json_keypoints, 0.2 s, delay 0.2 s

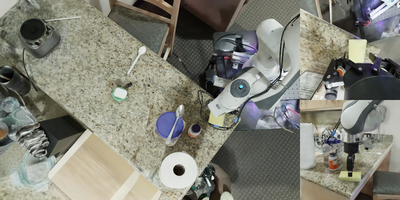R 265 257 35, 0 0 -100, -95 30 0, 87. Camera 601 573 1401, -1 -27 -96, -100 4 0
{"arm": {"points": [264.3, 256.4, 154.5, 315.9, 240.4, 34.7, 213.8, 272.9, 34.3]}}

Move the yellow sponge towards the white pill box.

{"arm": {"points": [266.7, 259.4, 136.1, 317.2, 242.9, 15.9, 215.1, 275.8, 16.4]}}
